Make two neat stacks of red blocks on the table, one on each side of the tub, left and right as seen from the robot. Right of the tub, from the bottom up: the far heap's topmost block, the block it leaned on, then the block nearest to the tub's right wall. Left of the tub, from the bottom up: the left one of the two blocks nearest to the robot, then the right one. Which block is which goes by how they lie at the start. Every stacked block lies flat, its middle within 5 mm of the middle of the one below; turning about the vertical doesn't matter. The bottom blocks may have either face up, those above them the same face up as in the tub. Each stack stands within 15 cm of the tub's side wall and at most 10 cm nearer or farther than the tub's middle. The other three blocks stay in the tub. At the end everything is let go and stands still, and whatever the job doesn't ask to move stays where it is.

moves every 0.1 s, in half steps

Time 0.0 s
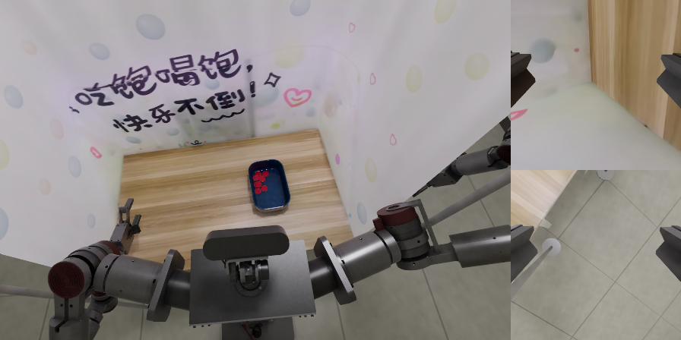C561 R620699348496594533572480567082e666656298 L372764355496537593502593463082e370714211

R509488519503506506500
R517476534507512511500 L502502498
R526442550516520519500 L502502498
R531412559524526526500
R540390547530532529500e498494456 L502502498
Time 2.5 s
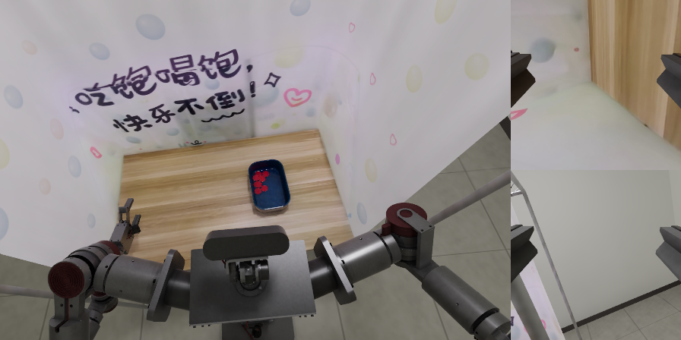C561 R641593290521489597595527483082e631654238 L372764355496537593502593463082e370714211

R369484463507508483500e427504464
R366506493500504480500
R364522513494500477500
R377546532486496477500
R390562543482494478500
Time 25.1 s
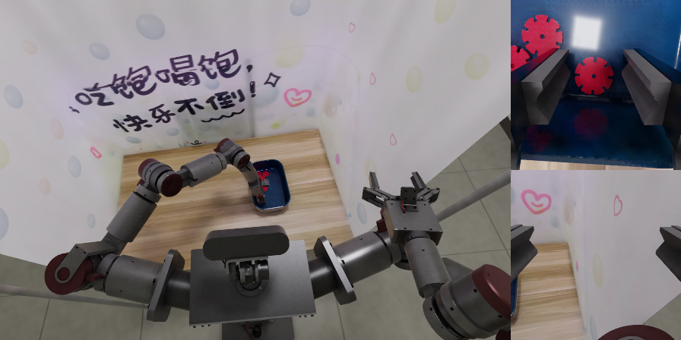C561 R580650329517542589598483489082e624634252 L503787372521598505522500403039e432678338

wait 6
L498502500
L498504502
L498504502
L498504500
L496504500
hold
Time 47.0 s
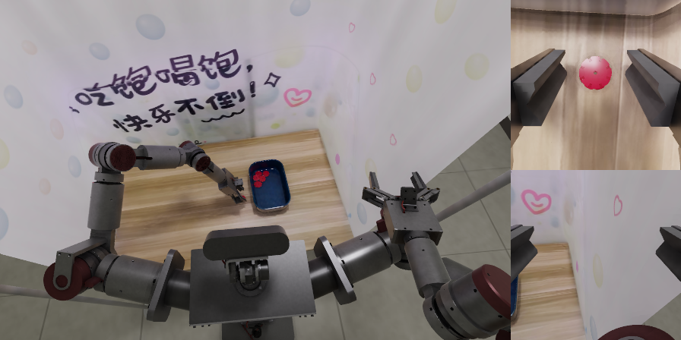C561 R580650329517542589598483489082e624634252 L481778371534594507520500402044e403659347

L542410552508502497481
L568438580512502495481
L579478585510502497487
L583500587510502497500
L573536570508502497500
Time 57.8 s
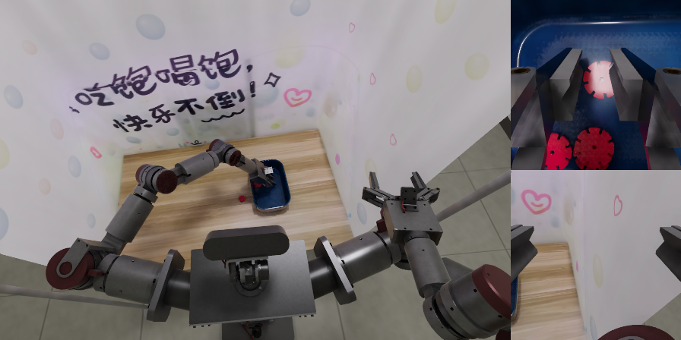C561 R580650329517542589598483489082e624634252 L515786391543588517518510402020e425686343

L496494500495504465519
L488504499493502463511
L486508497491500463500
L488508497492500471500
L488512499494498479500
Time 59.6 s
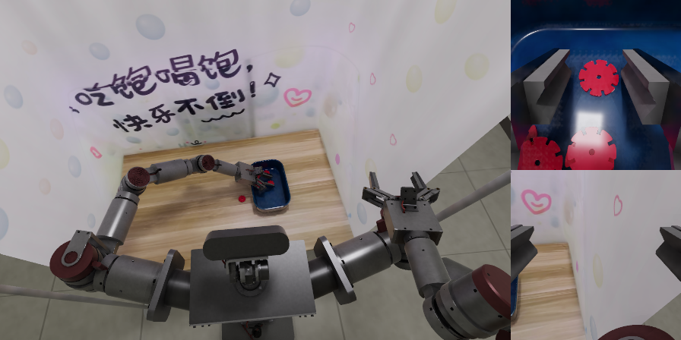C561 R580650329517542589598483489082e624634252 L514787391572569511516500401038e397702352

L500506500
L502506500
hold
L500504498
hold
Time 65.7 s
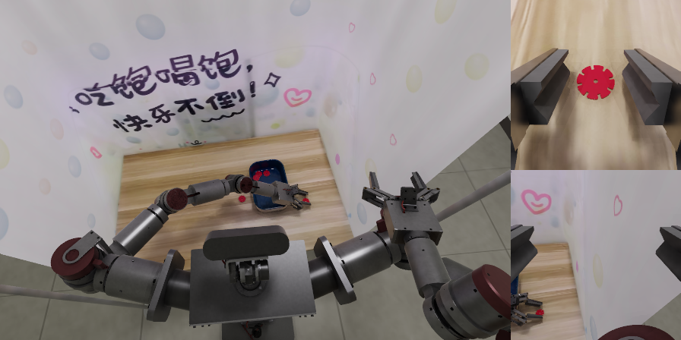C561 R580650329517542589598483489082e624634252 L553786367575565510514500401040e429706336

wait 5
L500480502
L500462502
L487432511502498504500
L474410522503498508500
L438422549509498517481
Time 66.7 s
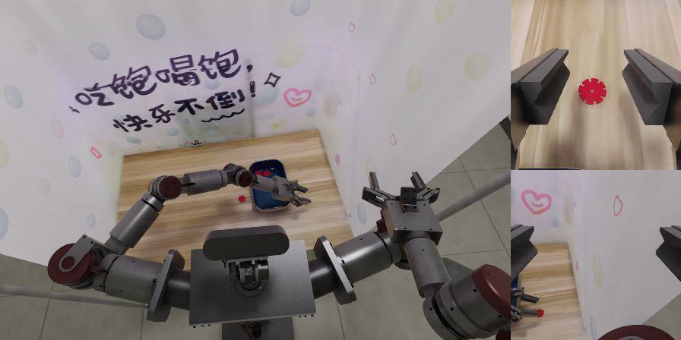C561 R580650329517542589598483489082e624634252 L549773368572569510515499401037e427692341

L406448565508496525481
L392470573509494533488
L390480573509494537500
L390490569509494539500
L390494567509492539500
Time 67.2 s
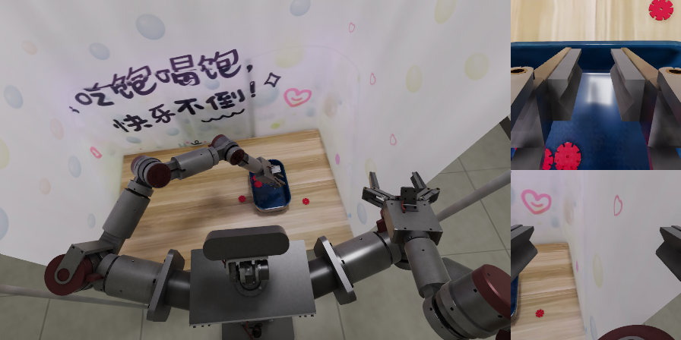C561 R580650329517542589598483489082e624634252 L524768383550585517518509402022e424673342

L392502565509494539500
L394510564507494537500e517520493
L412532549504494530500e516542497
L427554536502496524500
L460564517501498514500
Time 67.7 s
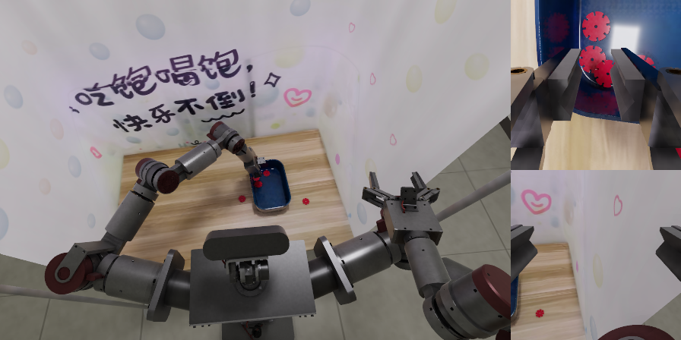C561 R580650329517542589598483489082e624634252 L498775399520595524519521404022e429679340

L486564505502498506500
L496552498
L500536498e506536497
L500516498e504524496
L498508496
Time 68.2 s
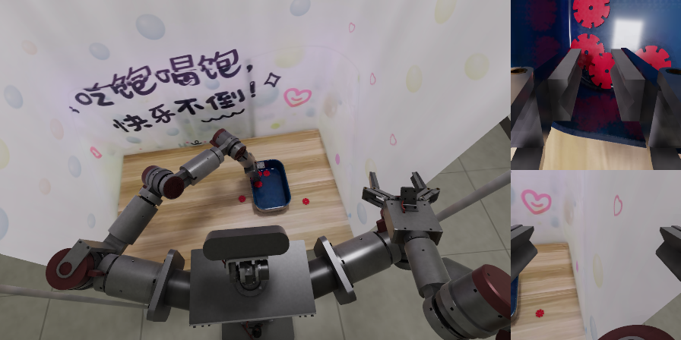C561 R580650329517542589598483489082e624634252 L497784399518595525519522404022e430687340

hold
hold
hold
L502502500500504502484e504508496
L502504500502506502484e504506498
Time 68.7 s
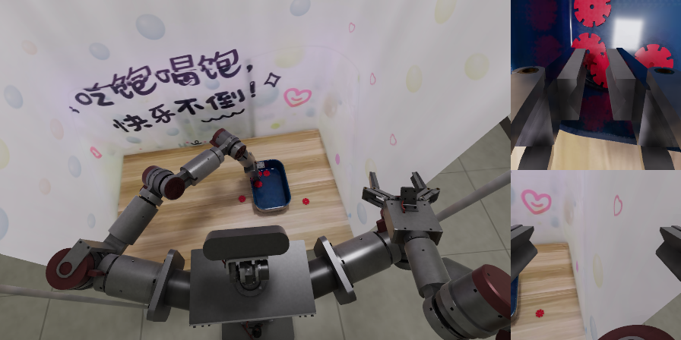C561 R580650329517542589598483489082e624634252 L497784399518595525517522404009e431687339

L502506498502506502491
L500504500504508502500
L500506498504508502500e496492504
L500502502502506502500
L500502502
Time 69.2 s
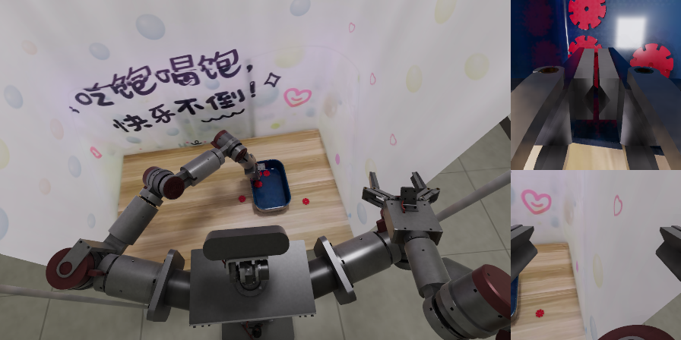C561 R580650329517542589598483489082e624634252 L498785399518595526513524404002e430687339

L500506498e500498500
L500506500
L500504502
L500504502
hold
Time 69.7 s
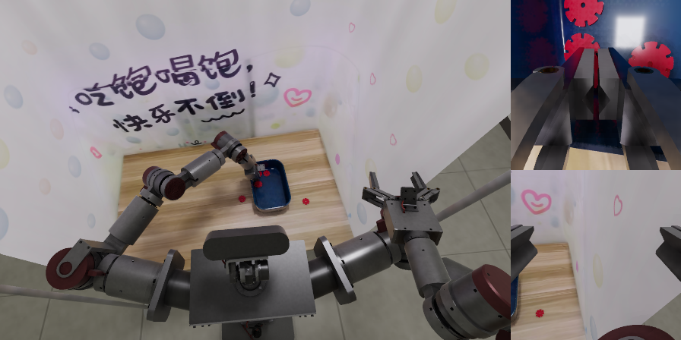C561 R580650329517542589598483489082e624634252 L497787399518595526513524404002e431688339

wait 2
L500502502
L500504500
hold
L500502500
L500502502
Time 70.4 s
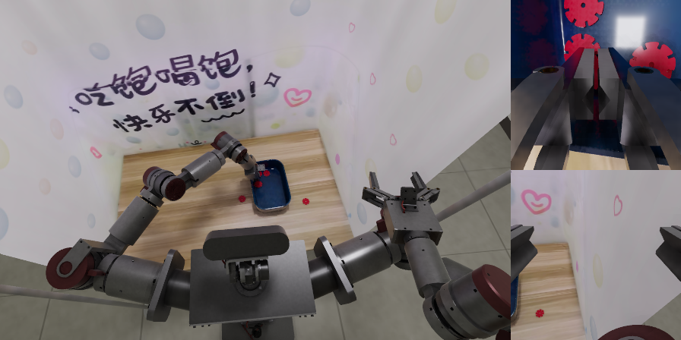C561 R580650329517542589598483489082e624634252 L498787399518595526512524404002e431688339

hold
L500504500
L500500500
hold
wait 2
L502500500
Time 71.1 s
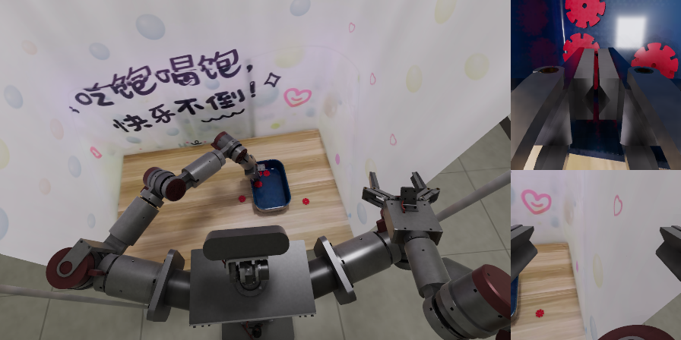C561 R580650329517542589598483489082e624634252 L498788399518595526512524404002e431689339

L504500498
L504502496500500498500e494488505
L504502496e491484507
L502498498
L504498496500500498500
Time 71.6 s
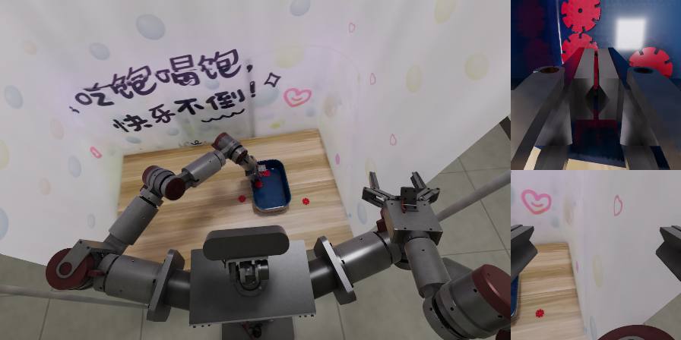C561 R580650329517542589598483489082e624634252 L499788398519595527512525404002e431687339

L504498498
L502498498
L504500498502500498500
L504500498
L502498498
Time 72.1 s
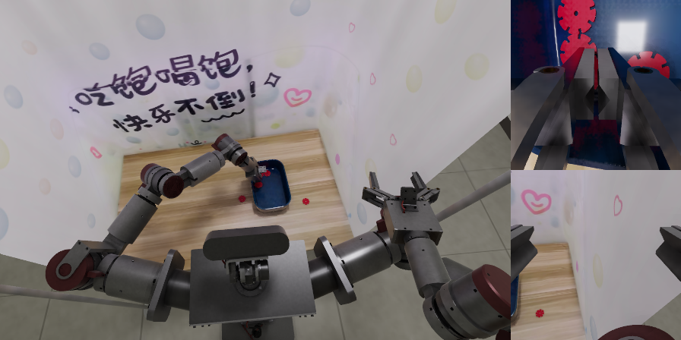C561 R580650329517542589598483489082e624634252 L500788397520594527512525404002e430685340

L502498498500500498500
L504498498e489502507
L504498498e492504505
L502504496
hold
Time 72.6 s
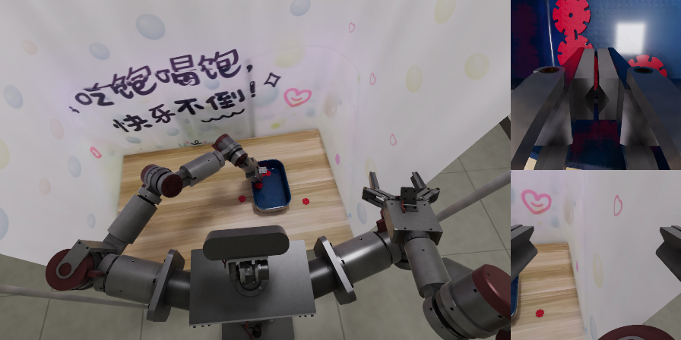C561 R580650329517542589598483489082e624634252 L500787396521594527512525404002e430685340

L500504502
hold
hold
hold
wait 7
L498500498
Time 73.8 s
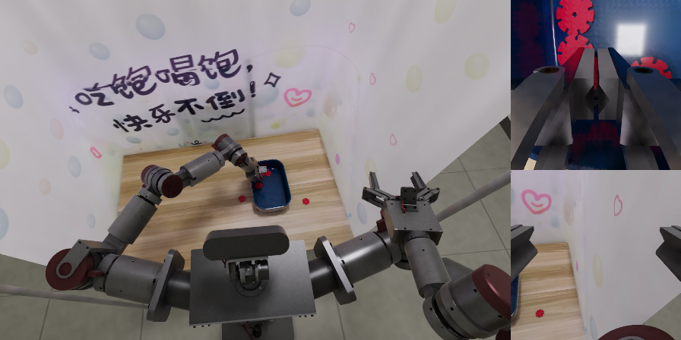C561 R580650329517542589598483489082e624634252 L501788397521594527513525404002e430685340

L498500498
L496498498
L496498498
L496498498
L496498498
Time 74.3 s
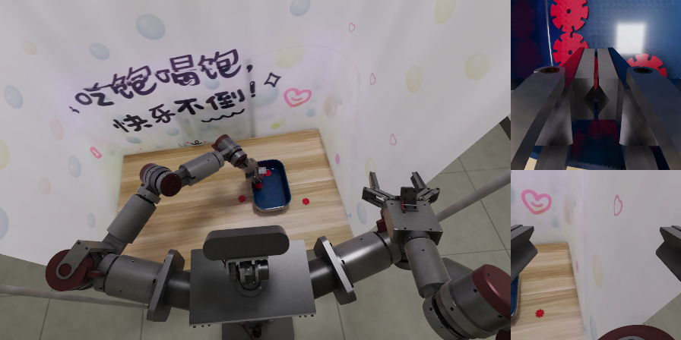C561 R580650329517542589598483489082e624634252 L500788396521594527512525404002e429684340

L496498498
hold
hold
hold
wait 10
L504500500
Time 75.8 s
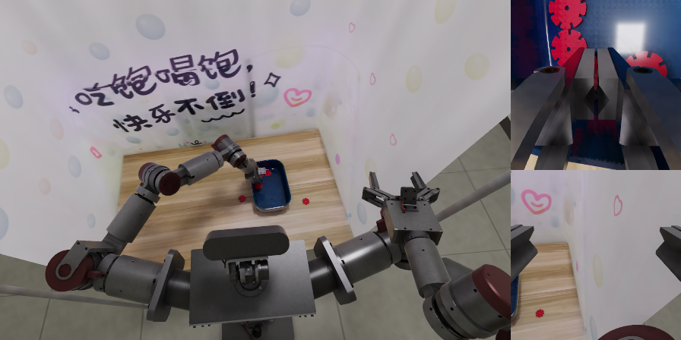C561 R580650329517542589598483489082e624634252 L500788396521594527512525404002e428683341

L508500501500502498500
L508504499
L506504500500500496500
L506504498
L506500498
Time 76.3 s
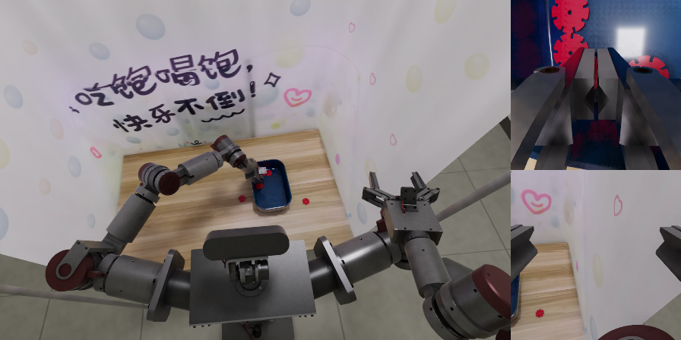C561 R580650329517542589598483489082e624634252 L501788396524593527512525404002e428683341

L506500498500502498500
L504502498
L504500498
L504500498500500498500
L506500498
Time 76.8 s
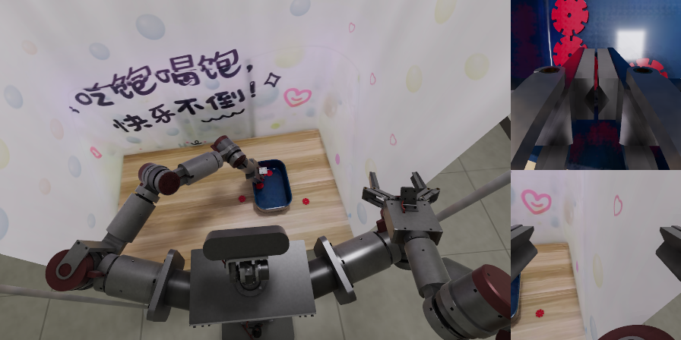C561 R580650329517542589598483489082e624634252 L502788396525593528512525404002e428683341

L504500498500502498500
L504500498
L504500500
L504500498500500498500
L504500496
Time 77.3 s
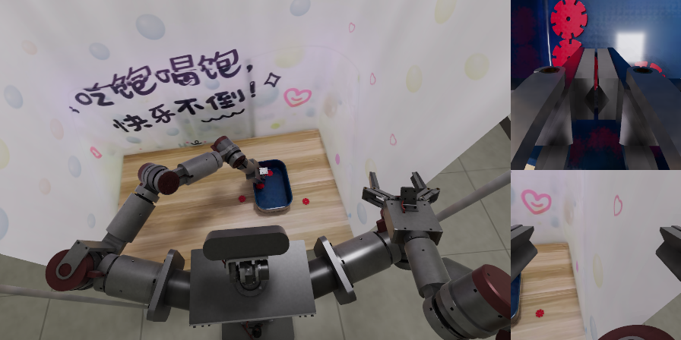C561 R580650329517542589598483489082e624634252 L504788396527592528512525404002e427683341

L504500498500500498500
L504500500e492508505
L504500498
L500504496
hold
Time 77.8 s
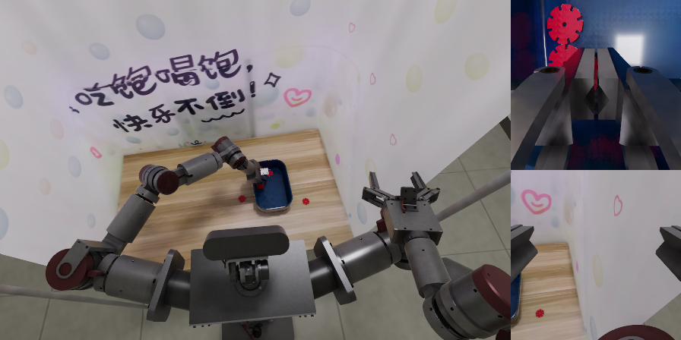C561 R580650329517542589598483489082e624634252 L505788395527592527512525404002e427684342

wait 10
L500502500
L498502500
L496500500500500498500
L494500500500502496500
L494500502
L494500502500500498500
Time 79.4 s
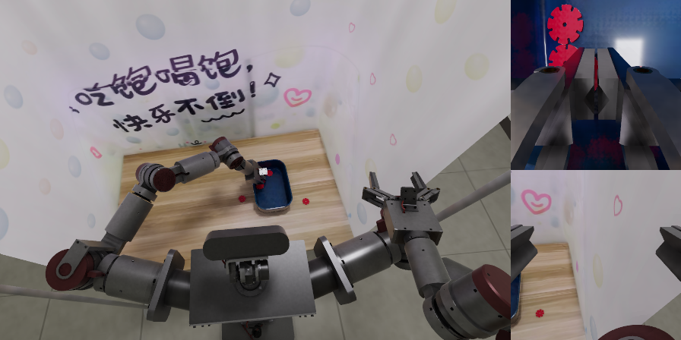C561 R580650329517542589598483489082e624634252 L504787395530591527512525404002e424683343

L494500500
L494500502500500496500
L494500502
L494500502
L494500502500502498500
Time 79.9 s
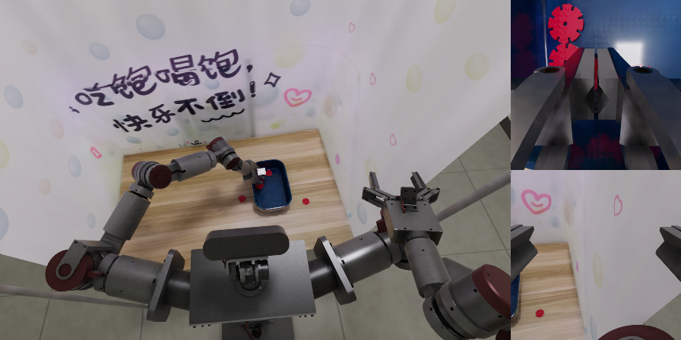C561 R580650329517542589598483489082e624634252 L503787395532591527512525404002e421681345

L494500500
L494500502
L494500502500500498500
L496500500
hold
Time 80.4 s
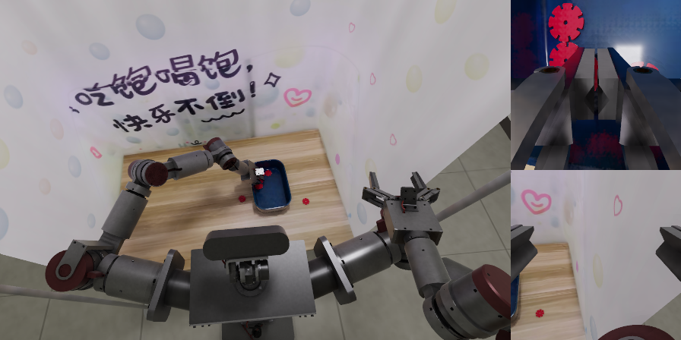C561 R580650329517542589598483489082e624634252 L502787395534590527512525404002e419680346

hold
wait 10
L504500500
L508498501
L510500499
L510500497
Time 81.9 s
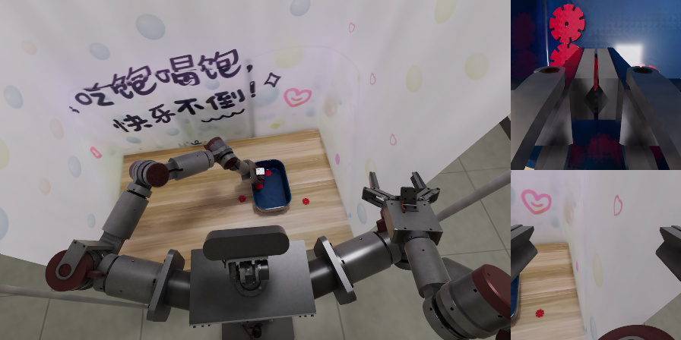C561 R580650329517542589598483489082e624634252 L503787395533590527512525404002e420681346

L508500497
L506500498
L506502498
L506500498
L506500498
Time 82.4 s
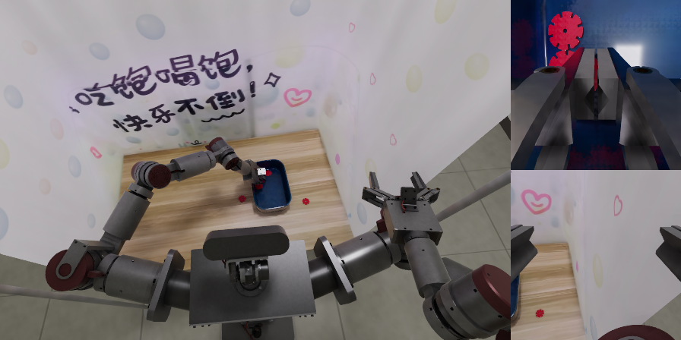C561 R580650329517542589598483489082e624634252 L504787395533590527512524404002e421682345

L506500498
L504502498
L504500498
L506500498
L506500498
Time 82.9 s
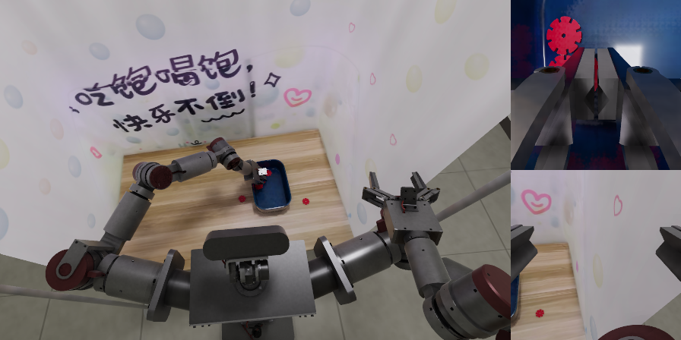C561 R580650329517542589598483489082e624634252 L505787395533590527512524404002e422682345

L506502497
L506500498
L506500498
L506500497
L506500497
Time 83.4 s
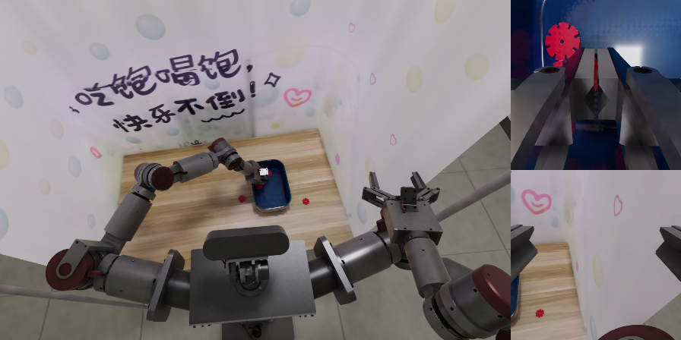C561 R580650329517542589598483489082e624634252 L506787395533590527512524404002e423683344

L504500498
hold
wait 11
L504500498
L506500498
L506500497
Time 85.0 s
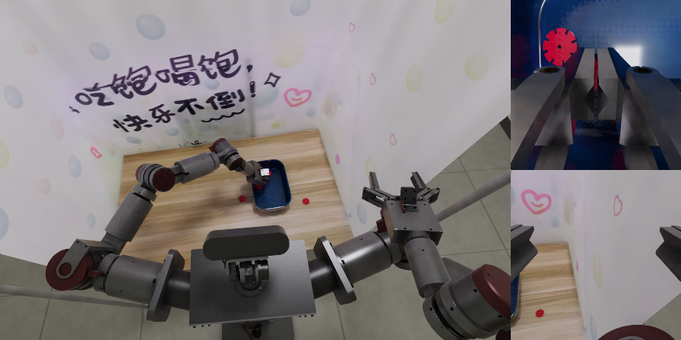C561 R580650329517542589598483489082e624634252 L507787394533590527512524404002e424684343

L506500497
L506500498
L506502498
L506500498
L504500498
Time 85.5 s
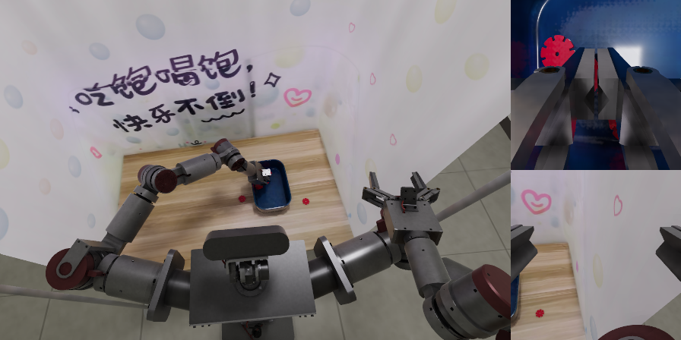C561 R580650329517542589598483489082e624634252 L509787394533590527512524404002e425684343

L504500496500500498500
L504502498
L504500498
L504500498
L504500498
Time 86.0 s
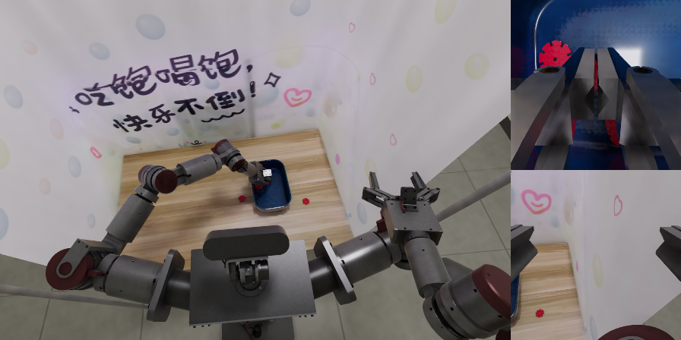C561 R580650329517542589598483489082e624634252 L510787394534590527512525404002e426685342

L504500498
L504500498
L504502498
L504500498
L504500498500502498500
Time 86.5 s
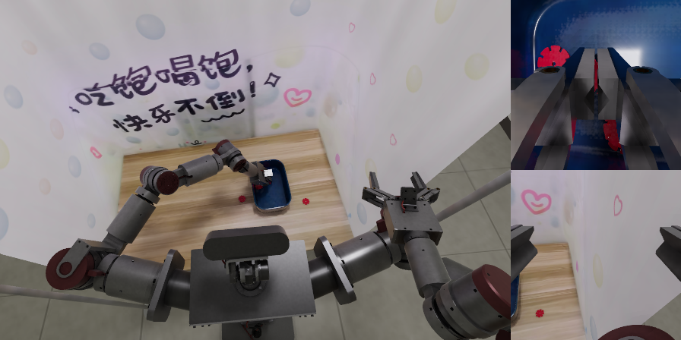C561 R580650329517542589598483489082e624634252 L511787393534590527513524404002e427685342

hold
hold
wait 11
L504500498
L506500497
L506500497
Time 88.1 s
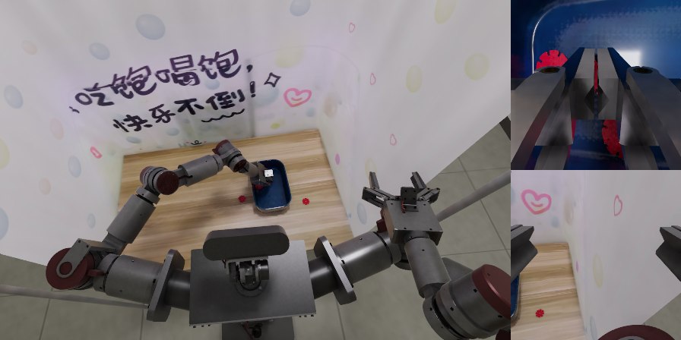C561 R580650329517542589598483489082e624634252 L512787393535590527512524404002e427686342

L506500497
L506500497
L506502497
L506502498
L504500498
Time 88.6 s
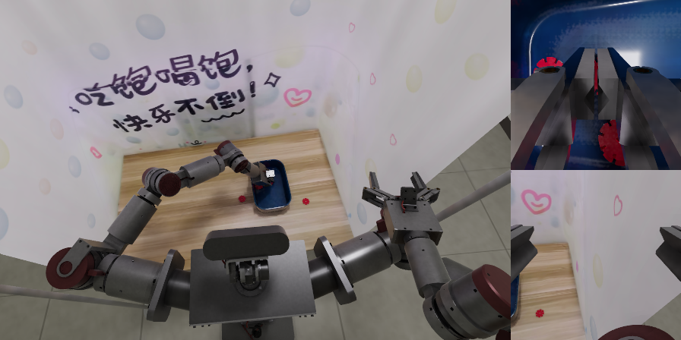C561 R580650329517542589598483489082e624634252 L514787393535590527512524404002e428687341

L504500496
L504500498
L504502498
L504502496
L506500497
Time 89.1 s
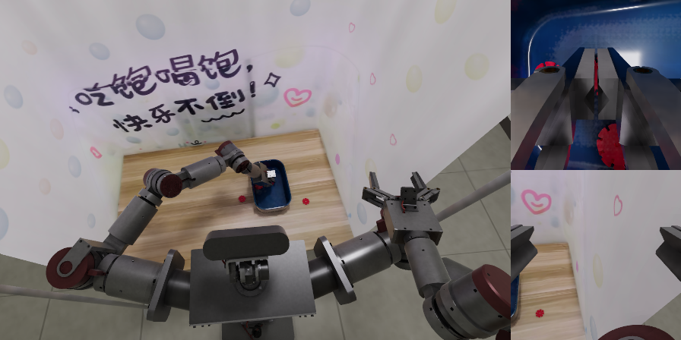C561 R580650329517542589598483489082e624634252 L515787392535589527512525404002e429687340

L504500498
L504502498
L504500498
L504502496
L504500496500500498500
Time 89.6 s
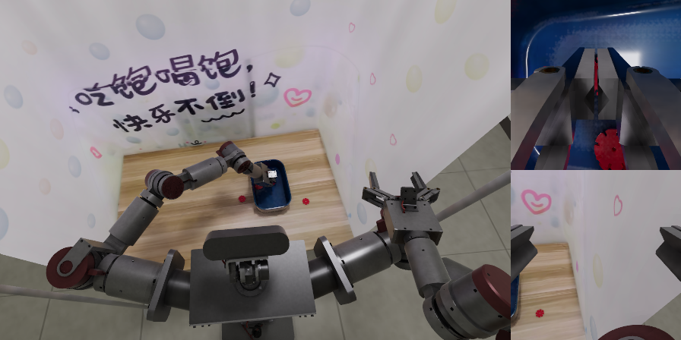C561 R580650329517542589598483489082e624634252 L516787392536589527512525404002e430688340

L502500496
L502500500
hold
hold
hold
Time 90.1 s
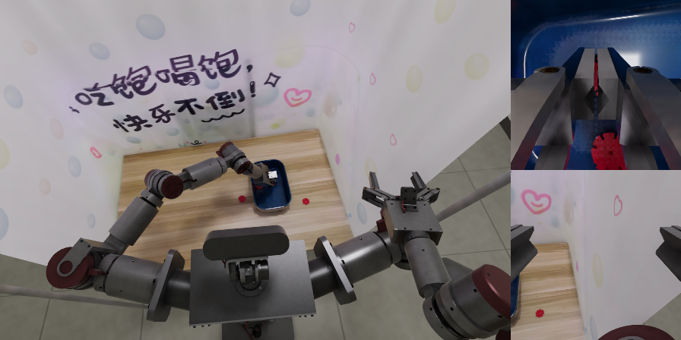C561 R580650329517542589598483489082e624634252 L516787391536589527512524404002e429688340

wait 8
L500494500
L500486500
L500484500497500492521
L500482500493500483521
L496488504488500471530
L496498504483502460519
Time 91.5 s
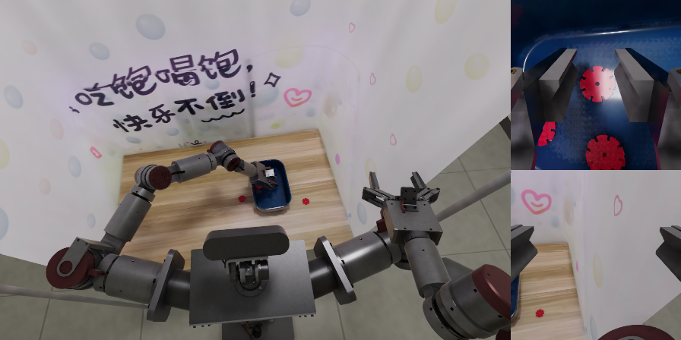C561 R580650329517542589598483489082e624634252 L517784390550584521513517402033e418688346

L490506505481500456511
L486510501479498456500
L486512501483498468500
L488516499484496479500
L496506498491498487500
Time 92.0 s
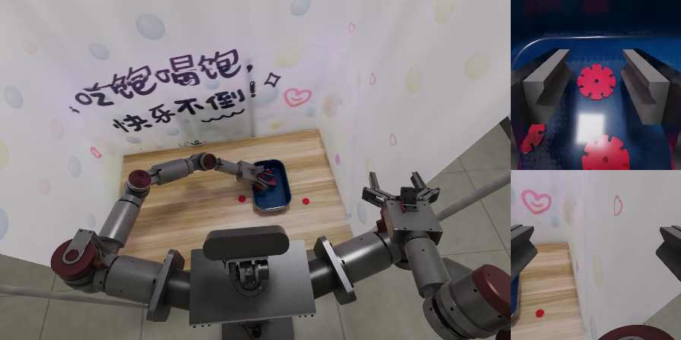C561 R580650329517542589598483489082e624634252 L515785390572568510514500401038e398705351

L498506496496498496500
hold
hold
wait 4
L502502502
L502504502
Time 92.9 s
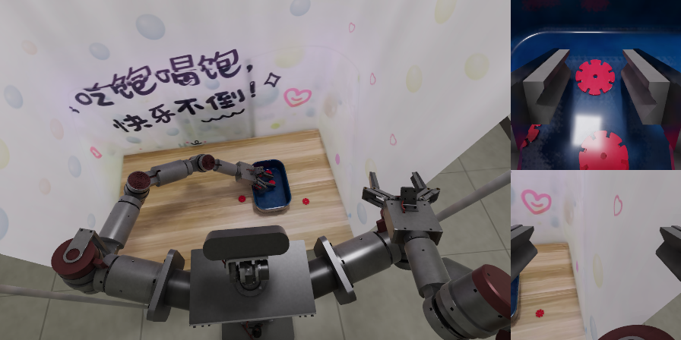C561 R580650329517542589598483489082e624634252 L515786391573568510515499401038e397707350

L502506498
L502506498
L502504498
L502504498
L502504498
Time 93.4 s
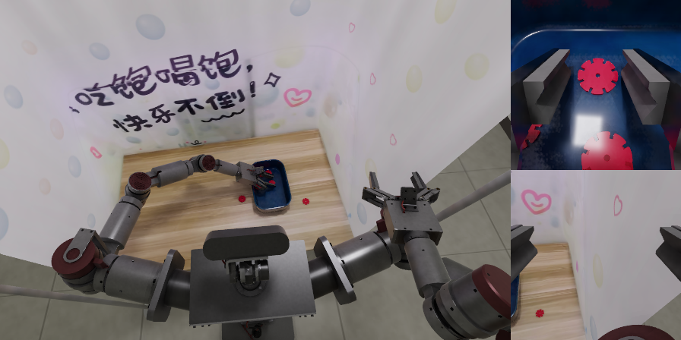C561 R580650329517542589598483489082e624634252 L515787391573568510515499401038e397708350

L502504498
L500504498
L500504498
L500504500
hold
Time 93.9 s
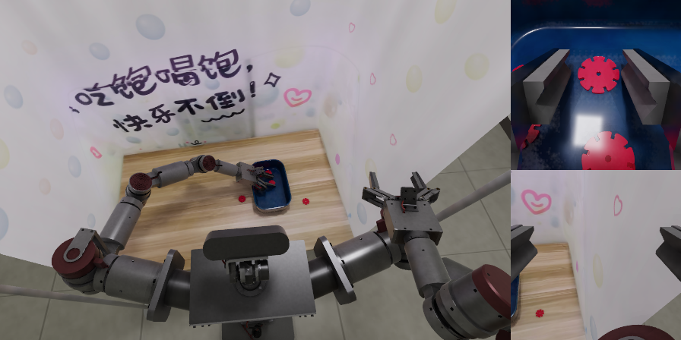C561 R580650329517542589598483489082e624634252 L515788391573568511515499401038e398709350

L500502498
L500502498
L500504498
hold
hold
L500500500
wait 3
L500500500500500500491
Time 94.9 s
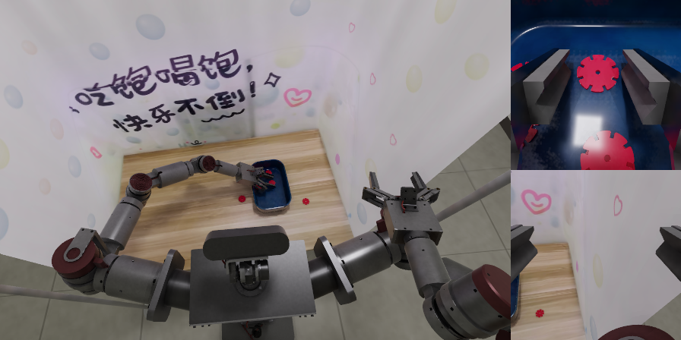C561 R580650329517542589598483489082e624634252 L515788391573568510515499401037e398709349

L500500500500500500491
L500500500500500500493
hold
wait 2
L500496500
L500492500
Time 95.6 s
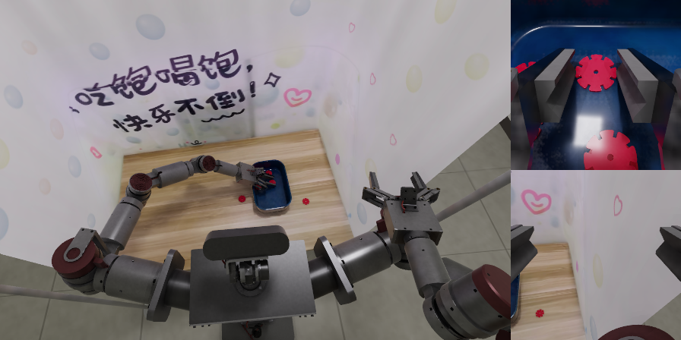C561 R580650329517542589598483489082e624634252 L515788391573567510515499401031e398709350

L500490502
L500488502
L500492502
L500496504
hold
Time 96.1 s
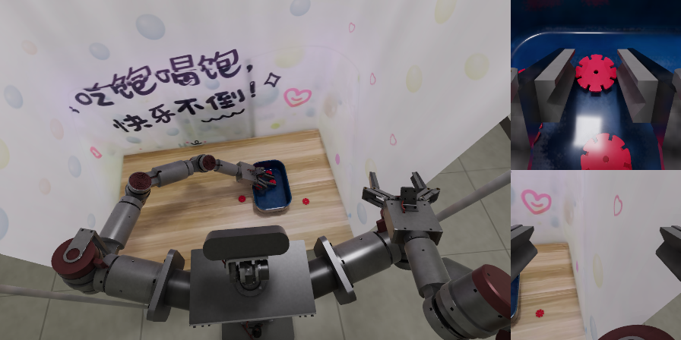C561 R580650329517542589598483489082e624634252 L516786390573567510514499401031e397707350

hold
L500484500
L500468500
L500448502
L502434502
L525430492
